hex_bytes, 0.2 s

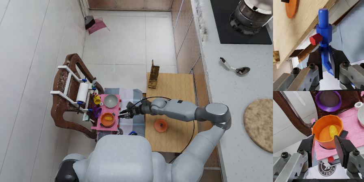R -107 1168 339, -83 56 -4, 23 41 88, 34. L 3 1311 228, 62 57 54, -25 79 -55, 12. Camera 1420, 1 91 41, 100 -1 0

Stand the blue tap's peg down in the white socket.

81C81F7018A791392CA877CD6987B68EA8A268AFFF
